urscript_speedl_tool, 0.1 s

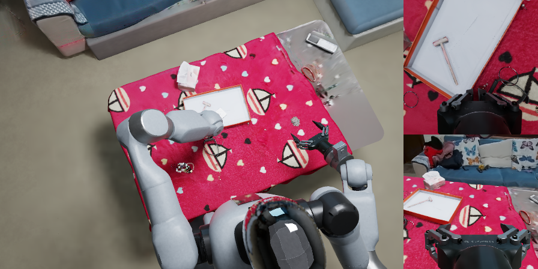R 403 1241 318, -39 58 71, 86 -3 50, 102. L 4 1416 342, -6 99 14, 68 14 -72, 12. Camera 1479, 0 97 23, 100 0 0

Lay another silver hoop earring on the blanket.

speedl(in_tool([0.000, 0.000, 0.000, 0.00, 0.00, 0.00]), a=5) # right
rq_move(0) # right
speedl(in_tool([0.076, 0.206, -0.018, -0.12, -0.04, 0.52]), a=5) # left
rq_move(224) # left
